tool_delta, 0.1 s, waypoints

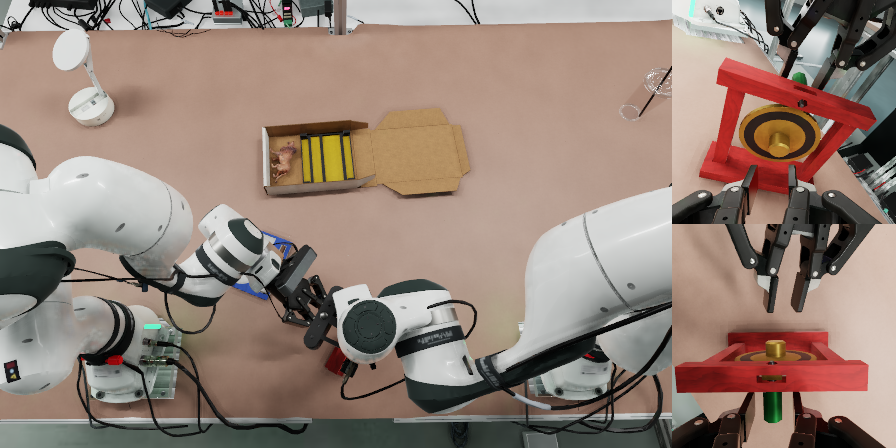R 42 885 52, 0 100 1, 48 0 88, 36. L -38 937 105, 66 48 -57, -44 -37 -82, 29. Camera 1037, -1 94 34, 100 1 0

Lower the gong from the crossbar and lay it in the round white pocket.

R499500500500500500501 L508503499502502501499
